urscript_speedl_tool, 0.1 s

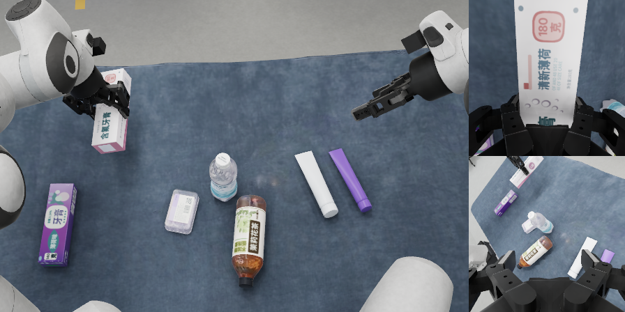R 234 828 534, -64 76 6, 57 43 70, 85. L -272 1050 652, 28 96 -6, 96 -28 0, 55. Camera 1195, 0 89 46, 100 0 0

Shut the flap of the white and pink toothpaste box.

speedl(in_tool([0.000, 0.000, 0.000, 0.00, 0.00, 0.00]), a=5) # right
rq_move(0) # right
speedl(in_tool([0.004, -0.243, 0.048, 0.41, -0.04, -0.05]), a=5) # left
rq_move(90) # left
